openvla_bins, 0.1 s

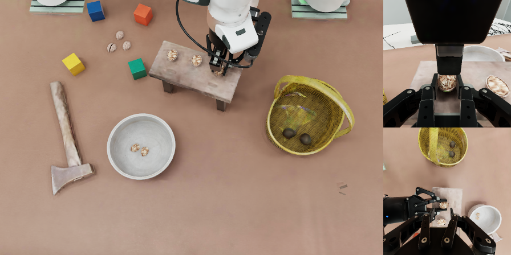R 79 -186 870, 1 31 95, -35 89 -29, 49. L 81 -168 922, -33 95 -1, -94 -32 11, 32. Camera 1033, -1 -31 -95

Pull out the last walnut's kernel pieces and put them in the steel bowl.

128 128 128 128 128 128 141 128 128 128 128 128 128 0
